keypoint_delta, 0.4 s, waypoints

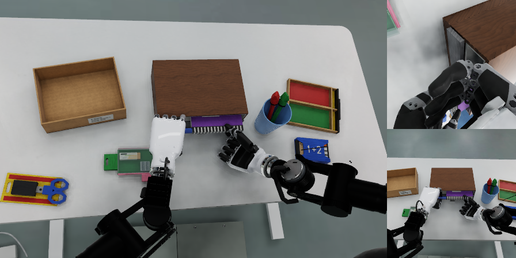R 228 846 335, -39 0 92, 0 100 0, 13, tips -44 126 182, -48 163 202, -49 123 148, -68 130 138, -87 137 128. L 112 844 315, 53 72 45, -3 -51 86, 11, tips 36 117 189, 39 166 199, 43 125 148, 65 130 140, 85 134 133. Camera 911, 15 92 35, 99 -17 0

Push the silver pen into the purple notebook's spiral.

R501499500499515501499490500t500500500i500500500 L508500501500505491499494510t500500500i500500500
